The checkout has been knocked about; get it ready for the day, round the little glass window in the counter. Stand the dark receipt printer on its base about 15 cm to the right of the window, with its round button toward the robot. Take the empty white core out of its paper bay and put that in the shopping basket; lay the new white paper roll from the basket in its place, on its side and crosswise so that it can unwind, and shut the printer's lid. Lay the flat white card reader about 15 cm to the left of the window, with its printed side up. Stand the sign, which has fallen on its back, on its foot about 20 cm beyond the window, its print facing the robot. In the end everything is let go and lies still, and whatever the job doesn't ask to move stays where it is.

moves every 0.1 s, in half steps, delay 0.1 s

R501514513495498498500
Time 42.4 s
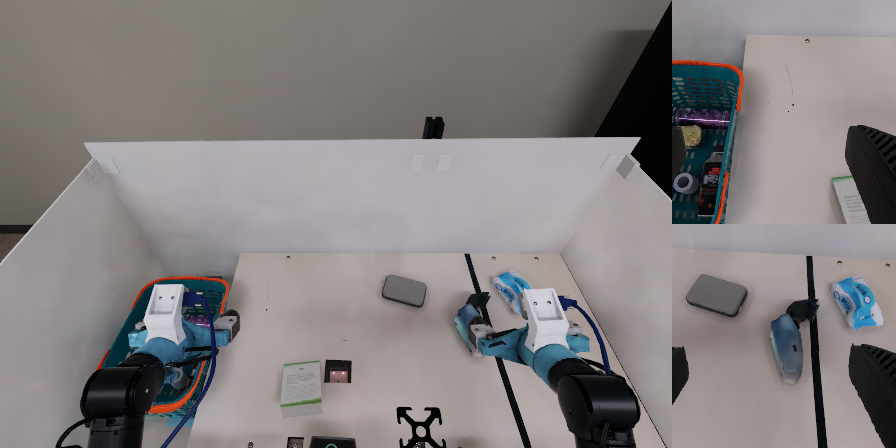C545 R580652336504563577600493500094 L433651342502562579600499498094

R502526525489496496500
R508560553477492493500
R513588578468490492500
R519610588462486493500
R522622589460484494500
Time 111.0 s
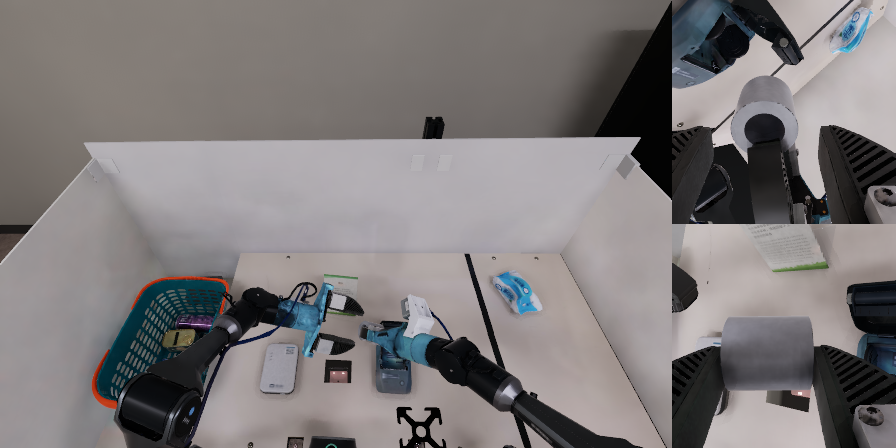C545 R519692351448566554582557509048 L509687352586551508531436570061

R524518489483500471490 L430520485551520532500
R535528485474500457490 L433526486552522534500
R548538481469504446490 L431526492553522536500
R556544477469508440490 L430526496556522537500
R560546473471512439490 L428524499556522538500
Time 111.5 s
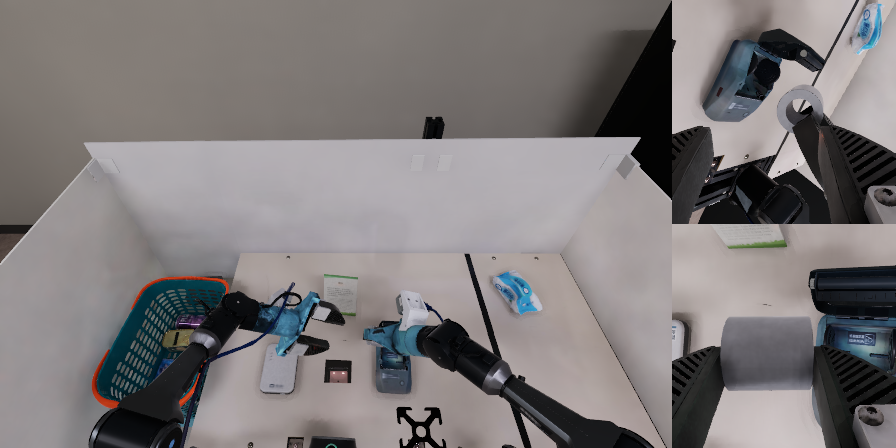C545 R524696349467584544593536502048 L496688349577562514553424538061

R562546472472512438490 L426522502555522539500
R553536476480510450490 L424522506553522540500
R544526480486508463490 L424520506554522542500
R527514486492506477490 L423520504552522543500
R516506491495504489490 L421518505551522545500
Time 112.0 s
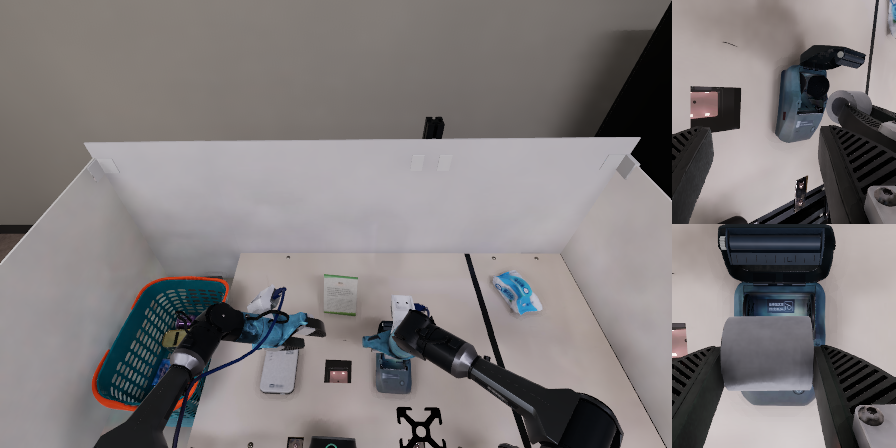C545 R533702345500595531600502495048 L483690348565571526574433498061

R510504493498502495490 L422516506549522546500
R509504496 L420514507548522549500
R509504496 L418510508546522550500
R509504496 L417508506546522550500
R507504497 L420506507542522549500
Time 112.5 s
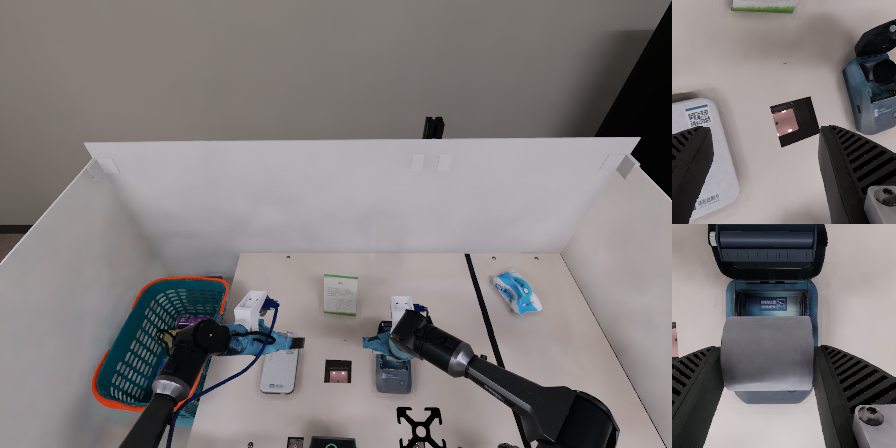C545 R534703345502595531600500494048 L469691347550577539586463465061

R505504496 L422504506540522550500
R503502497 L435504507531516541500
R503502497 L449504508525510531500
L466504508515504519500
L477502508509500511500
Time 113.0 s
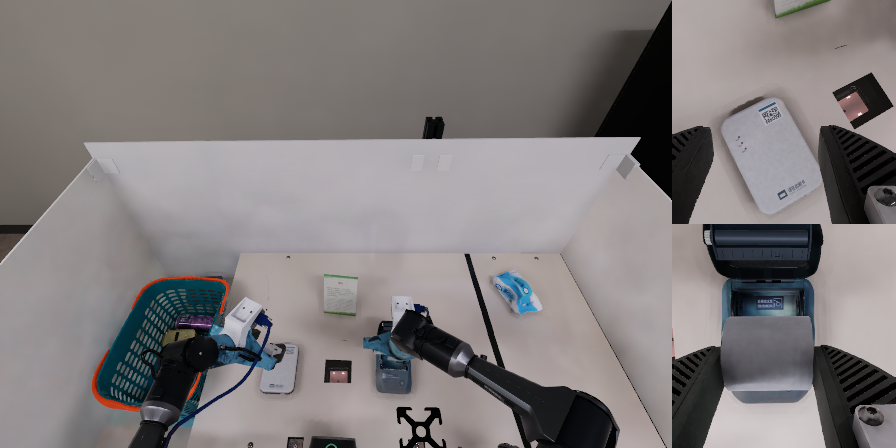C545 R534703344503595531600499494048 L458691347537579550584494446061

L484502509505498506500
L486502508504496505500
L488504508503496503500
L488504508503496503500
L490502507
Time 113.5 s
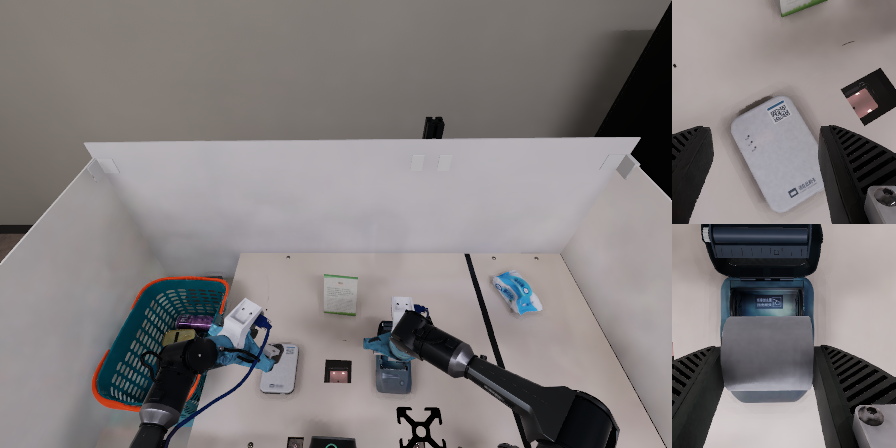C545 R534703344503595530600499494048 L457691347535579551584498446061

L494500505
L496500502
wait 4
R496506502
R492512501
R490526507500502500490
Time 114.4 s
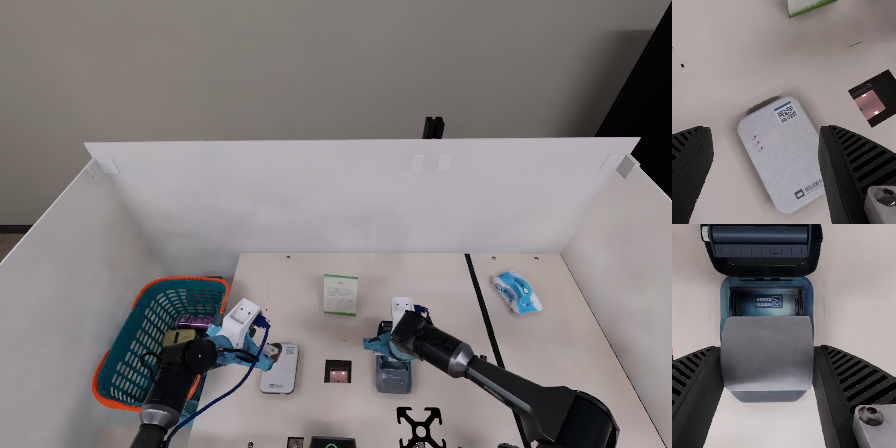C545 R534703344504595530600498494048 L456691348534578552585499447061

R490536511
R489548520
R491554528
R493554527
R494550527
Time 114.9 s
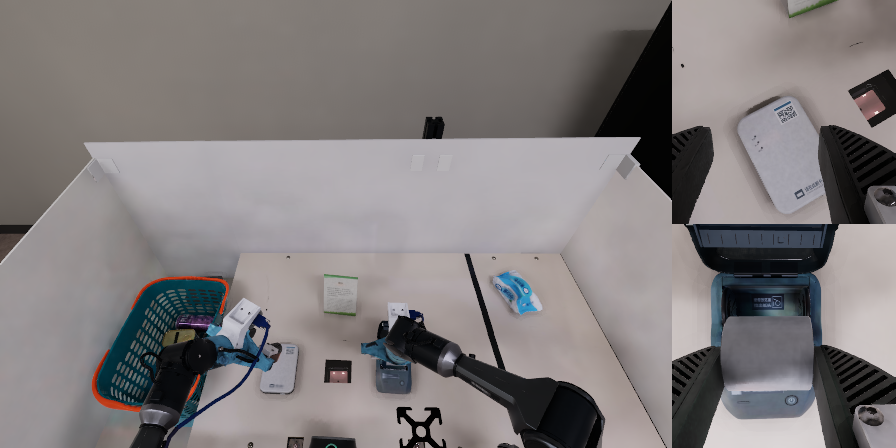C545 R534712345505596529600496493048 L456691348534578552585499447061

R494536520
R494524516
R495512513
R496506511
R497502508502502504514
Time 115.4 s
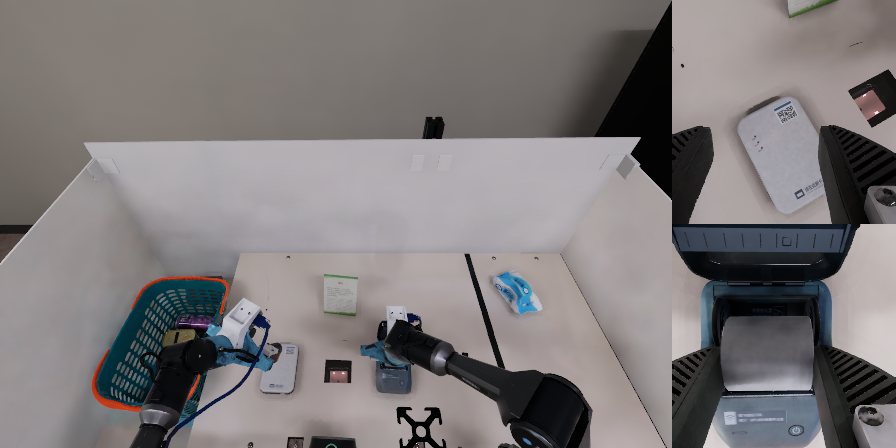C545 R534718347505596529600497494048 L456691348534578552585499447061

R497502508502502504509
R497502508502502504507
R497502508
R498502505
hold
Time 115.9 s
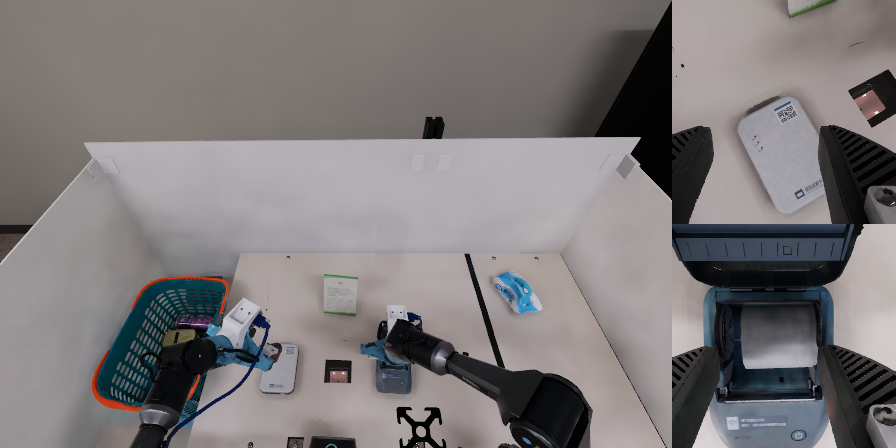C545 R534718348504595530600498493057 L456691348534578552585499447061

hold
hold
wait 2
R498480496504500500493
R499462494508500499493
R502420505519500498473
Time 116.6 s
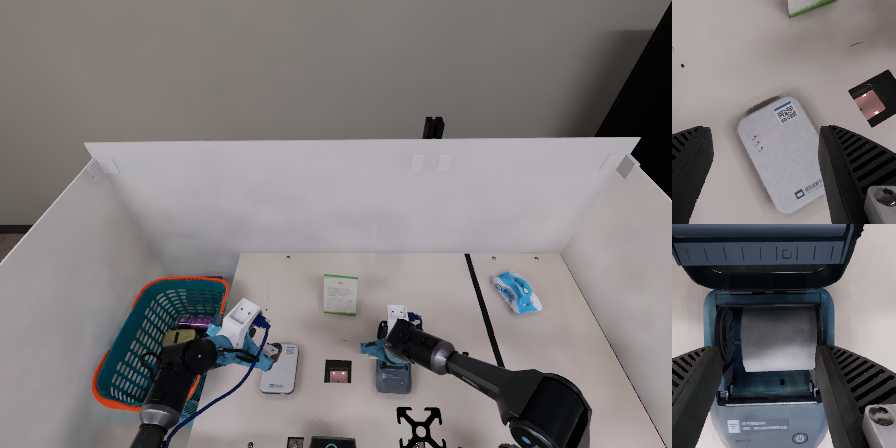C545 R533718348504595531600499492052 L456691348534578552585499447061

R504384520527500497477
R508384562530500498470
R510402596530500498480
R514448616521500497487
R516488624515498495500
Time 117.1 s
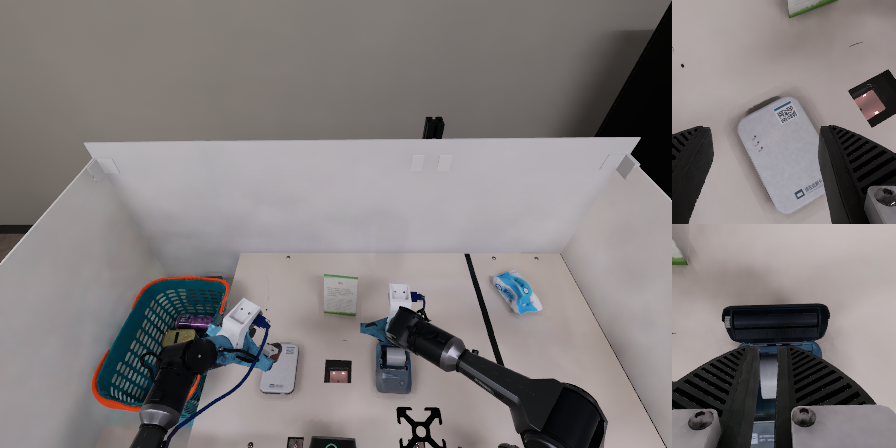C545 R534700359504589546600500491008 L456691348534578552585499447061

R509530599509496496495
R501554572505496498500
R497550543
R498542525
R497522503
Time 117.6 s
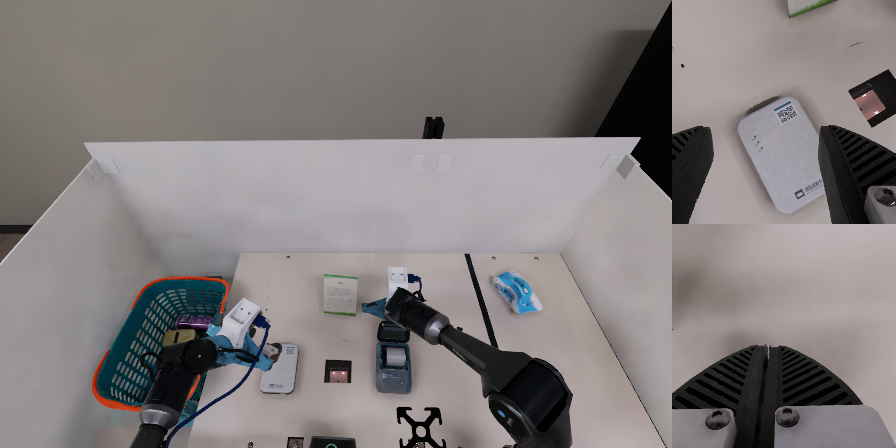C545 R536709375506587549600498491000 L456691348534578552585499447061

R497506488
R494496463500498500500
R492490442
R489486426499498503500
R494490417
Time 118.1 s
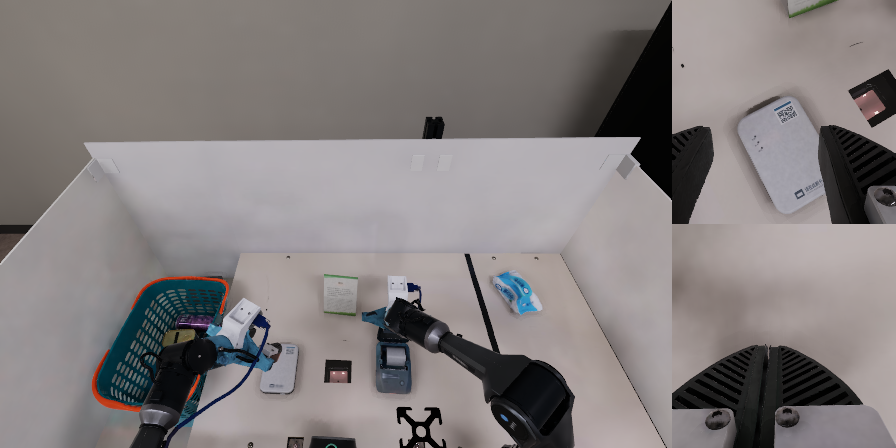C545 R535712369505587549600498492000 L456691348534578552585499447061

R497492414
R500494410
R506474410505500496514
R510448415512498497506
R539424430517492499519
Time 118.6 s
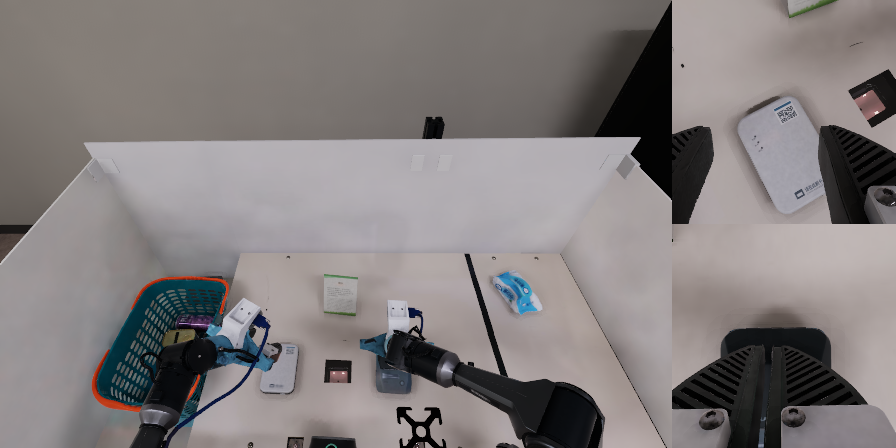C545 R533709350504587550600499494008 L456691348534578552585499447061

R567416444520484500515
R597426463519476498538
R614436476520468496529
R598454485515472493526
R569468487509476496513
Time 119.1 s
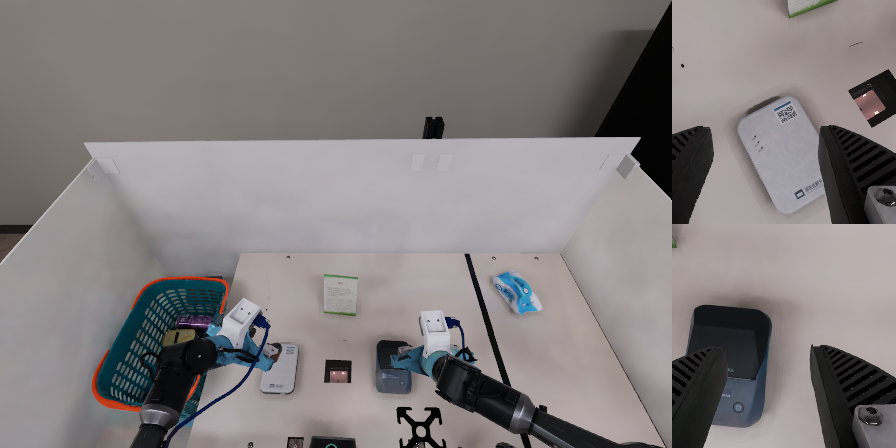C545 R549696343497580560600500506051 L456691348534578552585499447061

R530480493506484499506
R507488497504490500500
R497492497503494503500
R495492498
R495492498
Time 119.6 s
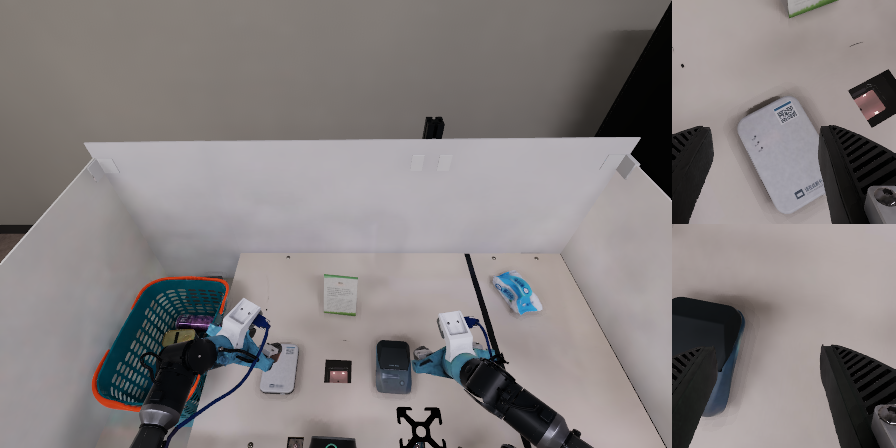C545 R556694341493579561599498513060 L456691348534578552585499447061

R497492499
R497494499
R497496499
hold
hold
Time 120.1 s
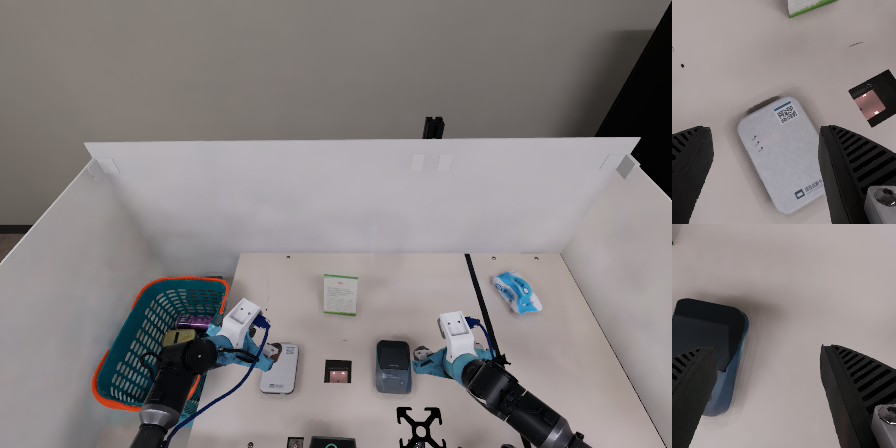C545 R555693341492578562599499514060 L456691348534578552585499447061

hold
hold
hold
hold
hold
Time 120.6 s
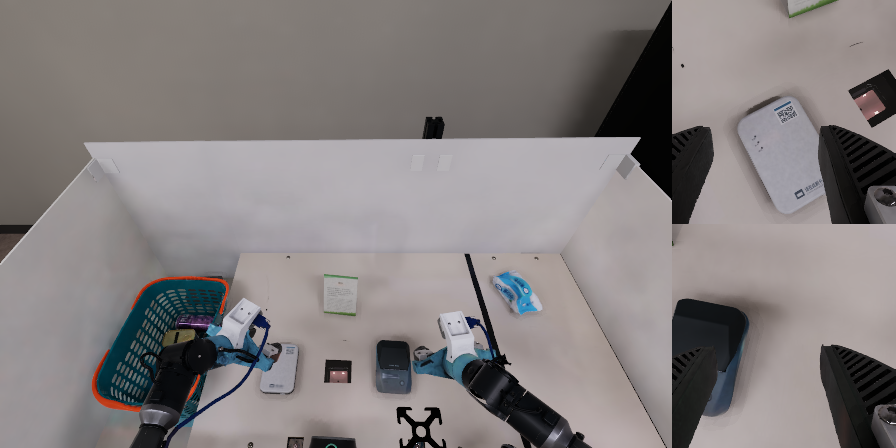C545 R555693341492578562599499514060 L456691348534578552585499447061

hold
hold
hold
hold
hold
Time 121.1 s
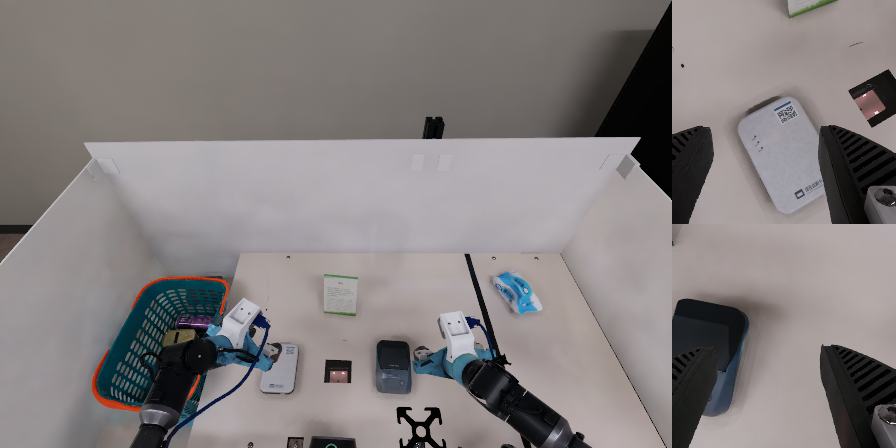C545 R555693341492578562599499514060 L456691348534578552585499447061

done
